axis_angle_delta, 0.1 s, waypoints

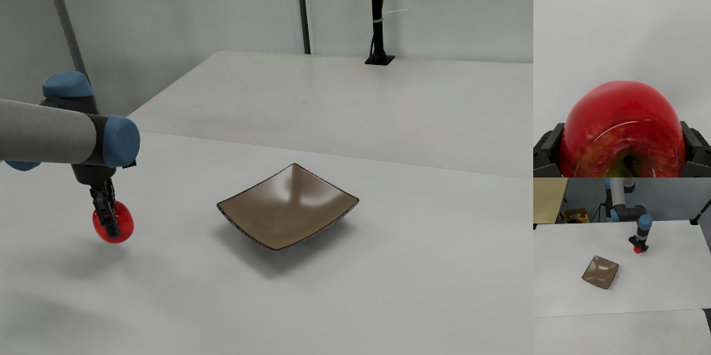R 556 276 87, -1 1 -100, -65 -76 0, 66. Camera 33 -598 735, 63 56 -53, 58 -80 -15

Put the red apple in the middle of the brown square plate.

position: 2.0 -2.5 6.1; rotation: -0.38 -0.67 -0.63 1.0; gripper: 2.7
